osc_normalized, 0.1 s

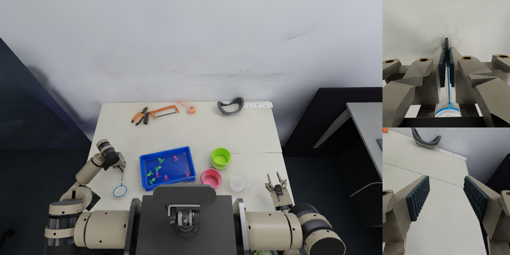R 298 -438 124, 95 1 -30, 11 -95 29, 43. L 370 407 30, 0 0 -100, 10 -100 0, 4. Camera -91 -26 1241, 52 2 -85, 1 -100 -2

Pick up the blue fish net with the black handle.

[0.000, 0.000, 0.000, 0.000, 0.000, 0.000, -0.12, 0.000, -0.002, 0.005, 0.000, 0.000, 0.000, 0.97]
